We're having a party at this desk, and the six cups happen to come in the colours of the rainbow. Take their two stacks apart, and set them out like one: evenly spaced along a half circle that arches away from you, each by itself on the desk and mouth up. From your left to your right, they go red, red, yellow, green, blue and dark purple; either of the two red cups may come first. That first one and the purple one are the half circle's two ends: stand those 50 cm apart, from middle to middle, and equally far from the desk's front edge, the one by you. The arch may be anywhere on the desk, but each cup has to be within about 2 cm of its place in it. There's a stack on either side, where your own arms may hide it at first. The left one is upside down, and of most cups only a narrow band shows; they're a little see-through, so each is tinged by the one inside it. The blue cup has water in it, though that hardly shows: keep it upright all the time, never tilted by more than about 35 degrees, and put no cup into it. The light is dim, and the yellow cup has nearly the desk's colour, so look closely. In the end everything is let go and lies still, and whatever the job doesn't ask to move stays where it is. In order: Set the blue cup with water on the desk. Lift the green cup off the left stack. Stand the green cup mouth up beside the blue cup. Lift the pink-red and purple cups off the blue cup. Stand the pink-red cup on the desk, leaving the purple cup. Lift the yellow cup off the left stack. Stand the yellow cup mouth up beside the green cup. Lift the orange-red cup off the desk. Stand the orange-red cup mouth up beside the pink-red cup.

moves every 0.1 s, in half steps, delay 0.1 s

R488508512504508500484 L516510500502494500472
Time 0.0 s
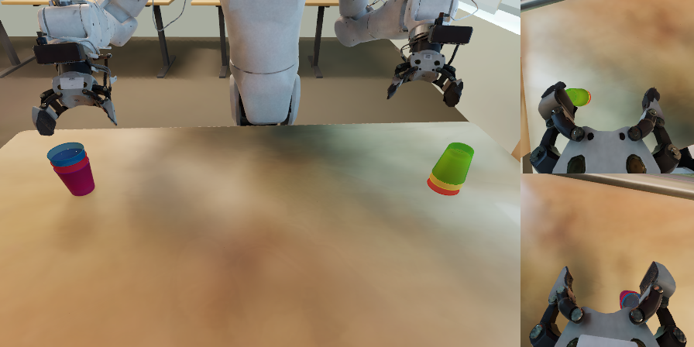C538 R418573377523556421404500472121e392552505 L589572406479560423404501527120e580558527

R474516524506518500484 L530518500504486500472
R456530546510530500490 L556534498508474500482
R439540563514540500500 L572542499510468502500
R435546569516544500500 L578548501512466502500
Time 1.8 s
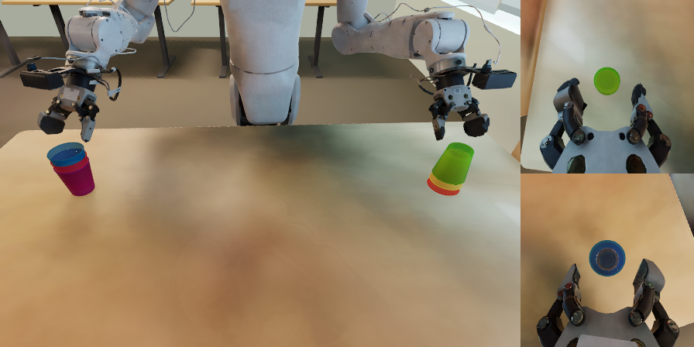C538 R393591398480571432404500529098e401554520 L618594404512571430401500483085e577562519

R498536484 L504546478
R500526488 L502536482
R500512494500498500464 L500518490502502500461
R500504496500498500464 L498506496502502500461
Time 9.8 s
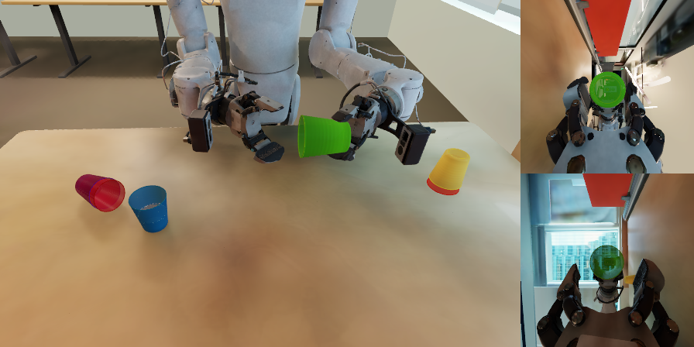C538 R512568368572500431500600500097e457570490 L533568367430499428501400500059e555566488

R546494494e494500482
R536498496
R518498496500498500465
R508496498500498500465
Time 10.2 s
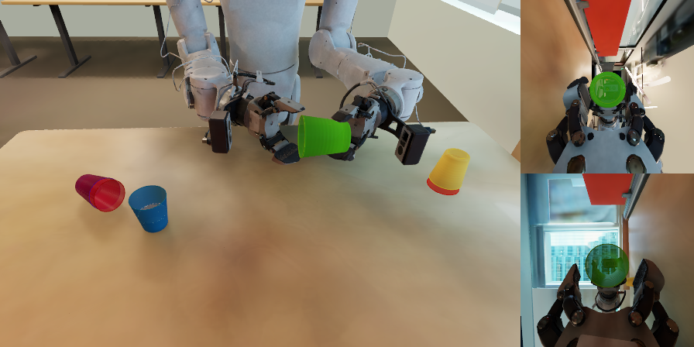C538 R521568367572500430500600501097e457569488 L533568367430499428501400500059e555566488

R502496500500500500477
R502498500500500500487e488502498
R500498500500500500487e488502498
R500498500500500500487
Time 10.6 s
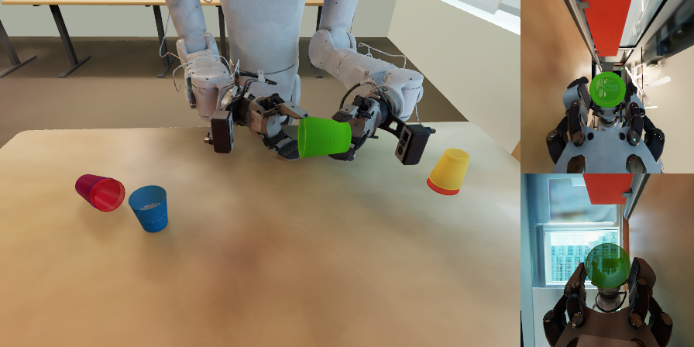C538 R522568367572500431501600501075e457569487 L533568367431499428501400500059e555566488

hold
hold
L500500502500500500533
L500500502500500500533
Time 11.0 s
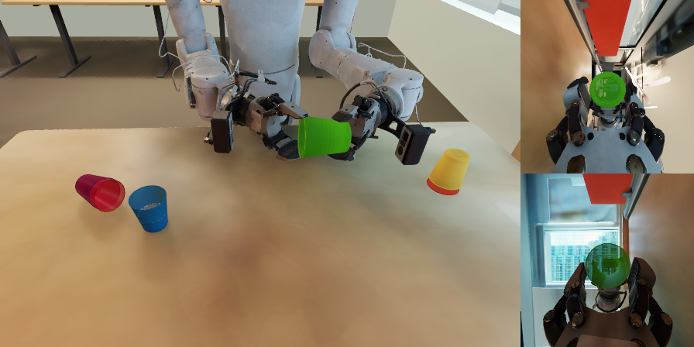C538 R522568367572500431500600501075e456570487 L533568367431499428501400500063e555566488

L522500500500500500525
L546500500500500500507e536502496
R490506494498498512490e470504488 L588502503500498496500e558502494
R480514490496496522490e458504480 L612506507502500490500
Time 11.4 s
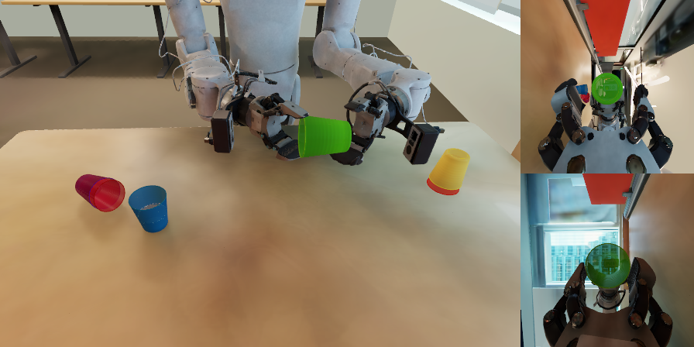C538 R522568367572501431499600501075e455570486 L540568368430499429501400501091e560566488

R460522480492496538490 L614516521502496472500
R450530476492494550490 L606524535504494456500
R442528470490492556490 L592530549504496448500
R442528470490492556490 L586530551504496446500
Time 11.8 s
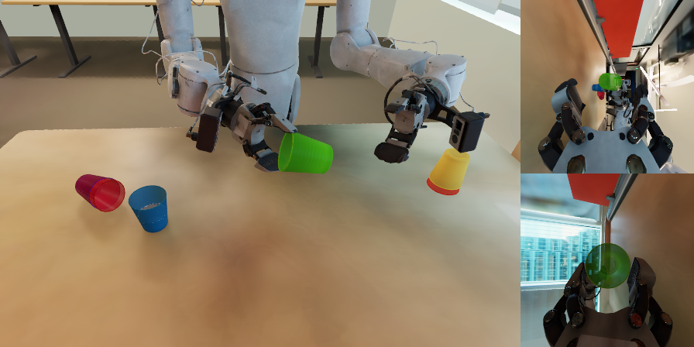C538 R514574363572520433470595496075e444570480 L561572373433517427478403498091e573566491

R442530470490492556490 L580530551504496448500
R444530470490492558490 L580528551504494448500
R442532468490492558490 L582528551504494446500e555480562
R442534470492492558490 L582528551504496446500e553476562
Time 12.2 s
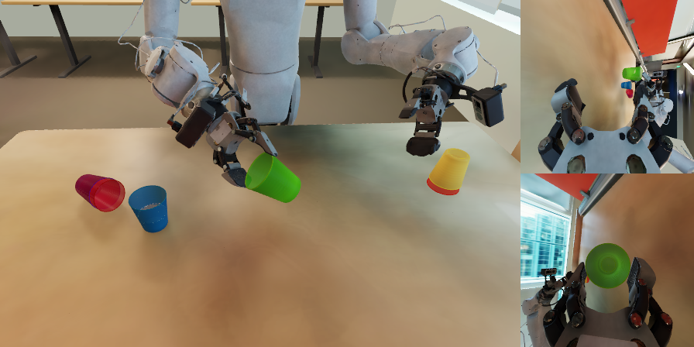C538 R502581357562544435434574487075e432566470 L578578383448543426442418494091e583564502

R440536469492492558490 L578530553506498446500
R442532470492492556490 L578528553506496448500
R440534467492492556490 L580526551504496448500
R440534467492492558490 L580526553504496446500
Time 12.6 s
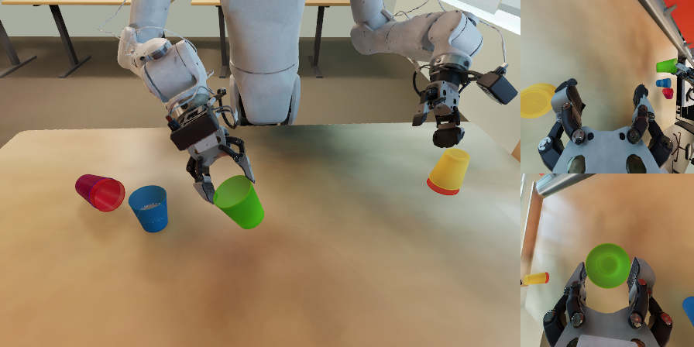C538 R491588352546561435413544480075e425561462 L593584392468560427418443489091e591559512

R442536472492492554490 L578526551504496448500
R448538474492492550490 L574526551504496450500
R466552484496496532490 L562522545504498458500
R486562492500498512490 L550518536504498466500
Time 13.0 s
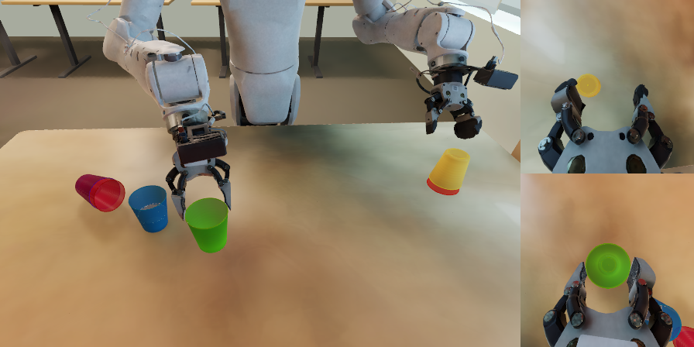C538 R479597345522570432404504473075e422555454 L611590403498570429403483485091e594554524

R496552500 L538512524502498476500
R498538504 L524510518502498484500
R500518502500500502530 L512506510502500492500
R500510502500500502530
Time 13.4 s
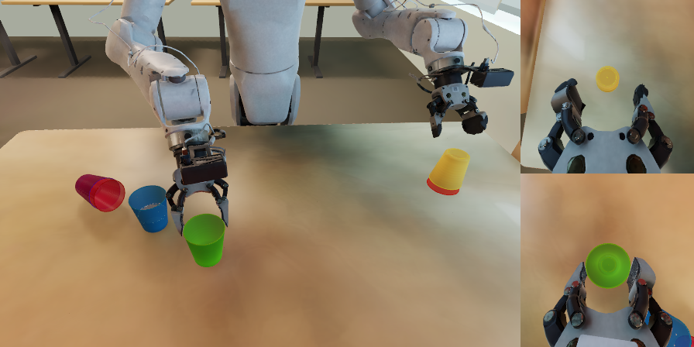C538 R478605345520571432404501472079e423556454 L618592408511571430401499483091e594551529

R502504500500500500522
R500504502500500500505
R500504502
hold
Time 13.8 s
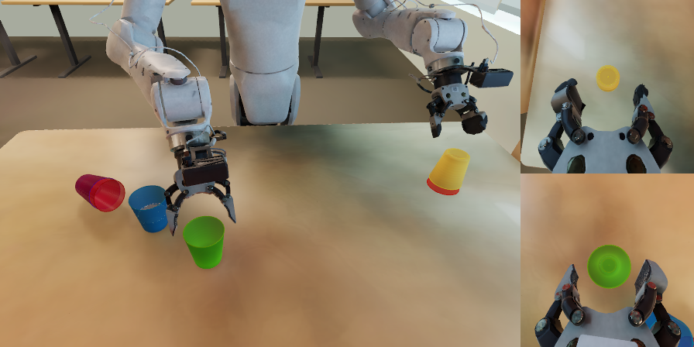C538 R478605345520570432404500472104e423556454 L618593408511571430401499484091e595551529

hold
hold
R500478500
R500456500
R472434516500506500500
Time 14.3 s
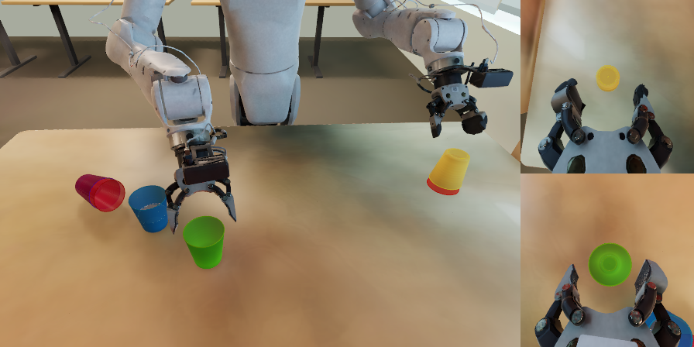C538 R478604346520571433404500472104e422556455 L618593408511571430401499484091e595551529

R444426534498512500500
R416456555498516500500
R399486571500518500500
R391502579502520500500
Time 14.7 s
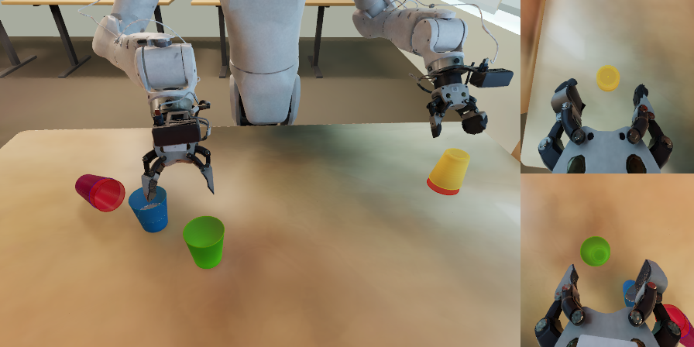C538 R468592351514570430402500480104e413555459 L618593408511571430401499484091e595551529

R395500579500520500500
R395500579500520500500
R393502579502520500500
R393500579502520500500
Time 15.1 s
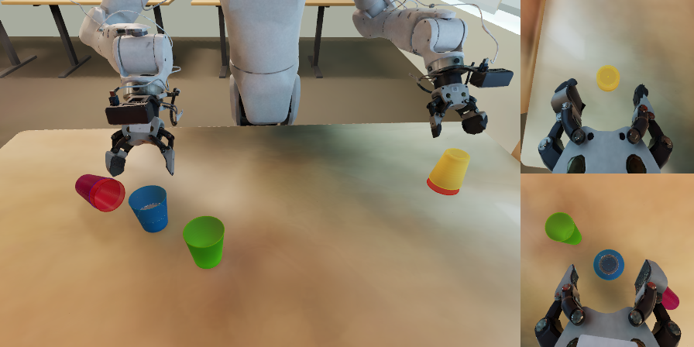C538 R443592369502571429400501497104e397553479 L618593408511571430401499484091e595551529

R393500579500520502500e453472596
R393500579500520502500e463468600
R393502581502520500500
R393502581502520500500
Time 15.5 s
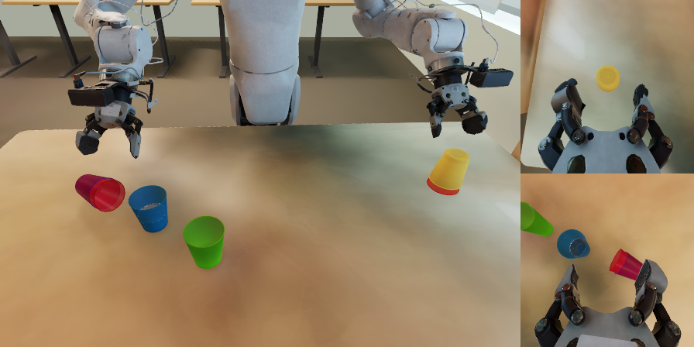C538 R421592384492570430401501512104e387547497 L618593408511571430401499484091e595551529

R395502579502520502500
R411504569504518502500
R428502557502514500500e517490574
R450500542500510500500e522502556
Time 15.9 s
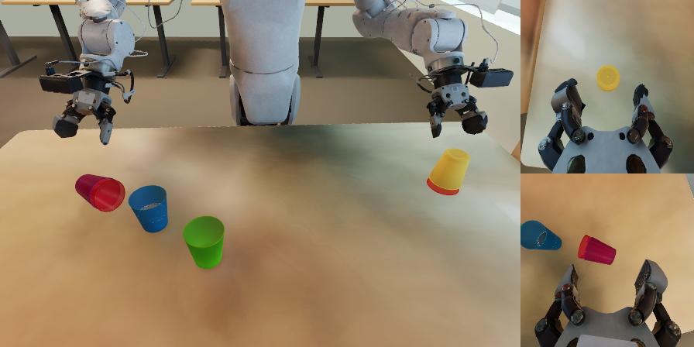C538 R401592398482571432403500525104e384539514 L618593408511571430401499484091e595551529

R462502532502508500500
R484500514
R496500504
hold
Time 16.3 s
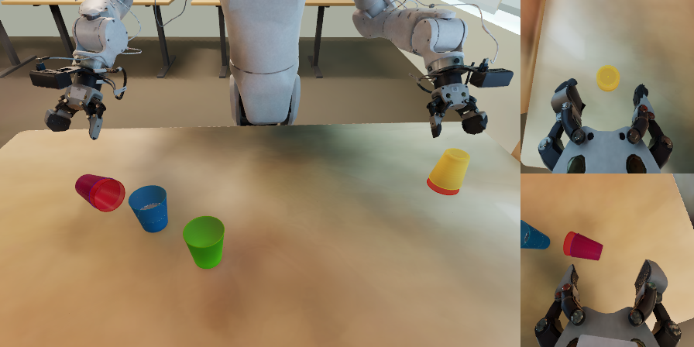C538 R395592403479571433404500529104e386538521 L618593408511571430401499484091e595551529

hold
R508502496504492500494
R512504490510484502494
R514504480516472506500
R520504472522460510500
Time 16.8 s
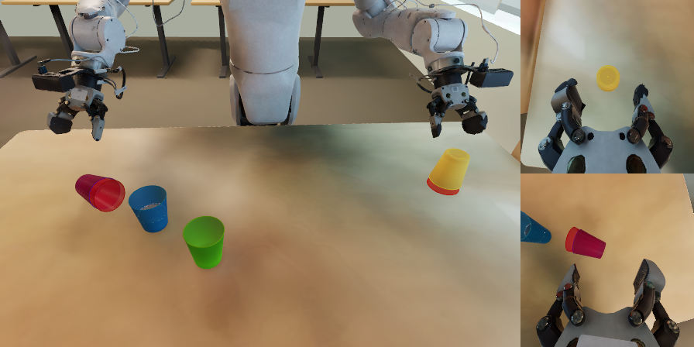C538 R397593402485575435402498520099e384536518 L618593408511571430401499484091e595551529

R522504470524456512500
R522504466524456510500
R520506466526456510500
R518504464524456512500
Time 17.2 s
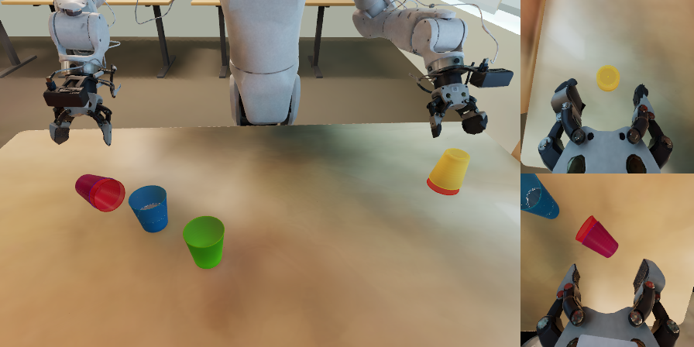C538 R404596397500586448401491486099e376529503 L618593408511571430401499484091e595551529

R518500462524456512500
R522498460522456510500
R526496456520456508500
R526500458522456508500
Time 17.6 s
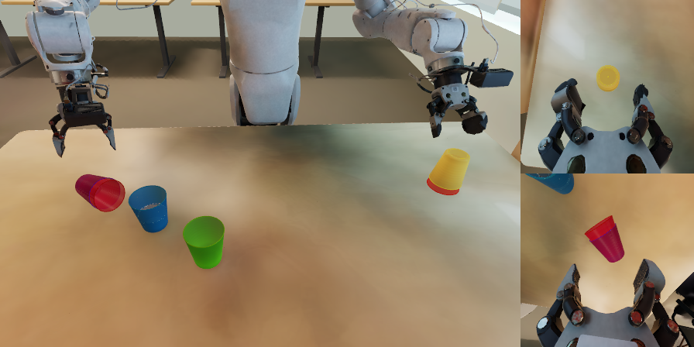C538 R408598393507594468413490451099e377531486 L618593408511571430401499484091e595551529

R526500458522458508500
R528500460522460508500e537506408
R524500466518466506500e529490420
R514498470516470508500
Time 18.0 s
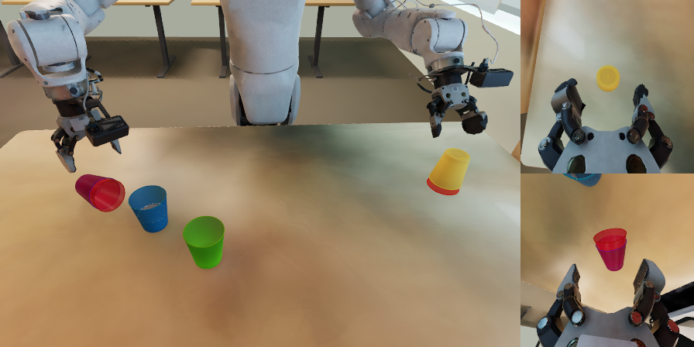C538 R414599387509599488434496425099e385537470 L618593408511571430401499484091e595551529

R510498478512480506500
R512498484508486502500
R502498492504494502500
R498498494
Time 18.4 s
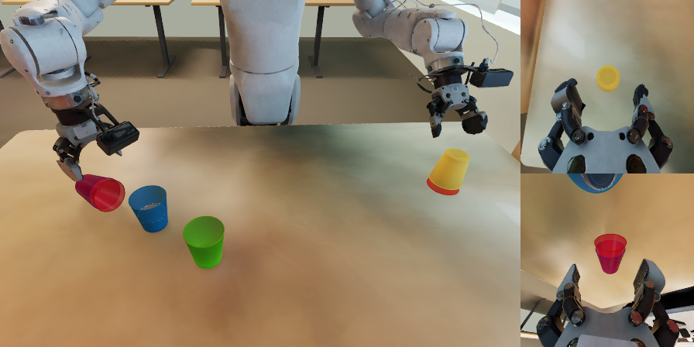C538 R417600384507600497445501417099e389534461 L618593408511571430401499484091e595551529

hold
hold
hold
R498516500
R498534500
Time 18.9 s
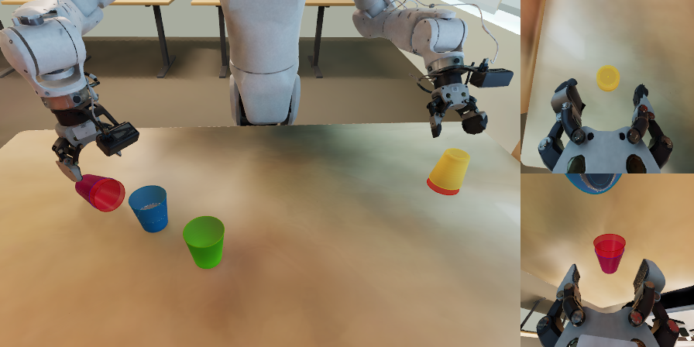C538 R417600383506600497445501417099e389534460 L618593408511571430401499484091e595551529

R498552502
R498560502e500494496
R498560504500498500500e498492494
R490554502
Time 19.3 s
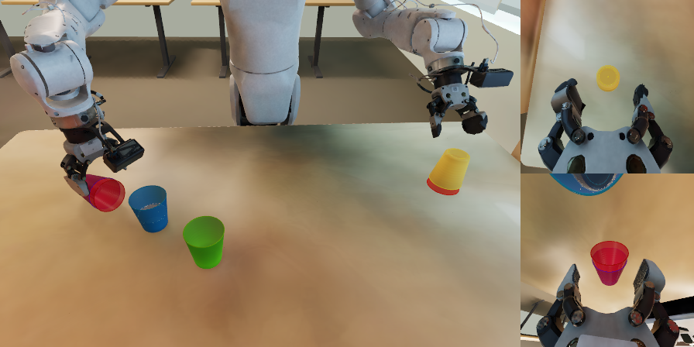C538 R417610383507600496445501416099e390535459 L618593408511571430401499484091e595551529

R492544502
R498538504
R500522502500500502463
R500510502500500502463
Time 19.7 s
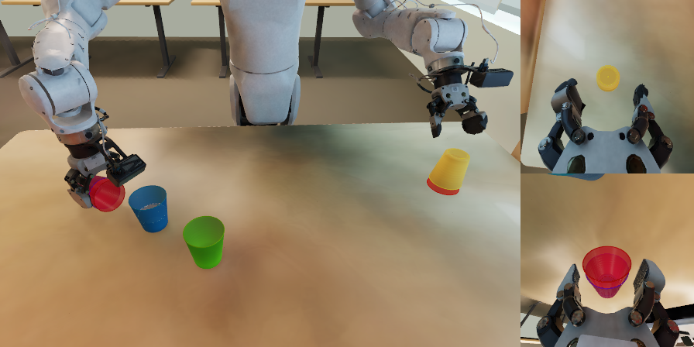C538 R416618383506600496446500416092e391536459 L618593408511571430401499484091e595551529

R502504502500500500476e494486494
R502502502500500498484e494484494
R498480502502500500484
R500460502502500500484
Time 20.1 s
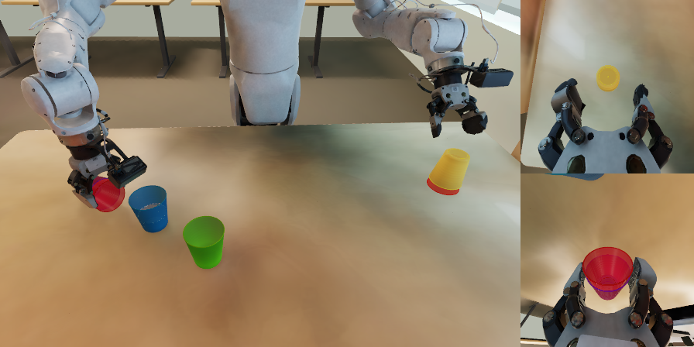C538 R416618383506600496445500416078e390534458 L618593408511571430401499484091e595551529

R500430496
R498416496
R498422494
R498434494e480460498
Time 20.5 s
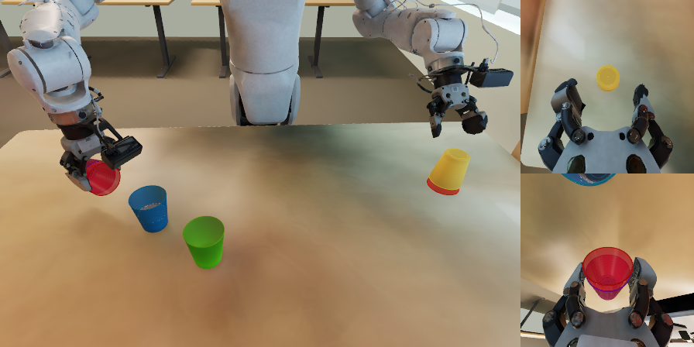C538 R416605384506600497445501416078e387530459 L618593408511571430401499484091e595551529

R500464496e486468496
R496486496
hold
hold
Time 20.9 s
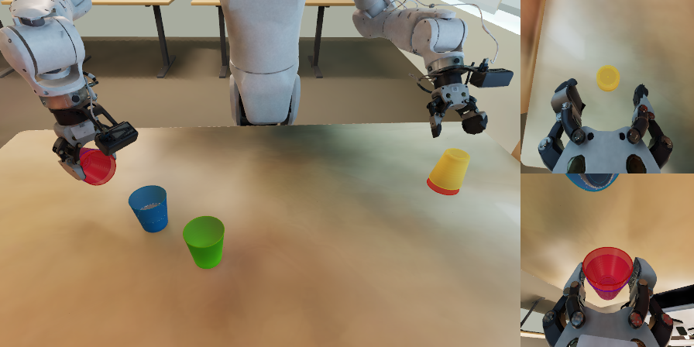C538 R416599383506600497445500416078e385526459 L618593408511571430401499484091e595551529

hold
R504498504492504494490
R510498508484508488490
R512500520474512480490
R520500526464516474490
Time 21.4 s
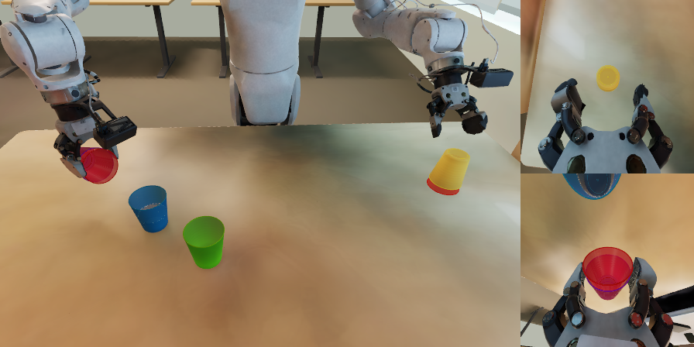C538 R418598383513598487441497419078e381524464 L618593408511571430401499484091e595551529

R518502534462518472490
R520504538462516470490
R518504540462516472490
R520506542464518472490
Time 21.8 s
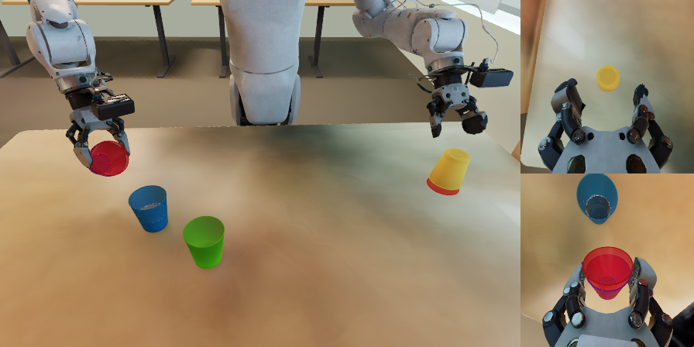C538 R423596386530584454429488431078e373516482 L618593408511571430401499484091e595551529

R524508544466518470490
R524510544464516470490
R524510544464516470490
R524512544466518470490
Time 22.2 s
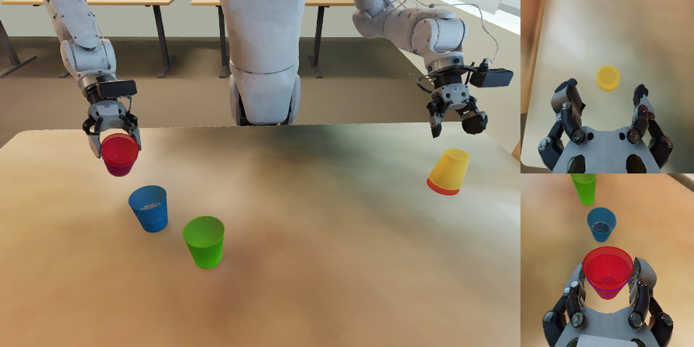C538 R428594392539556427417487446078e370509490 L618593408511571430401499484091e595551529

R526510540464518468490
R528510538464518468490
R522512536468518470490
R522512534470516472490
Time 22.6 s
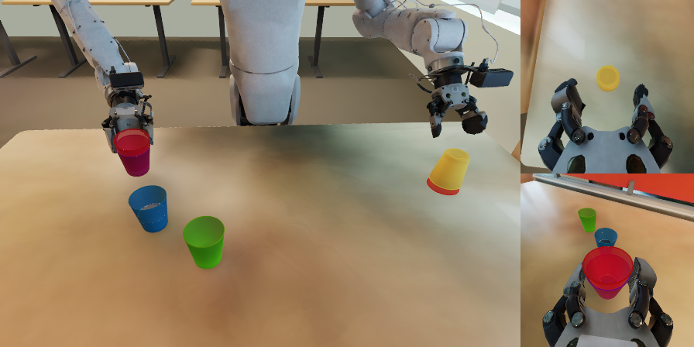C538 R432593398537523410408494461077e372517490 L618593408511571430401499484091e595551529

R514536522480510482490
R510558514492504492490
R502548506
R502532504
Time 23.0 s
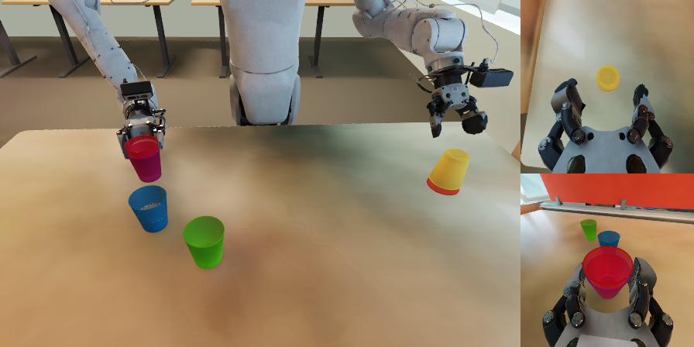C538 R435599401533507406406500467077e376530490 L618593408511571430401499484091e595551529

R500514502
R502506504
R502502502
R502502502
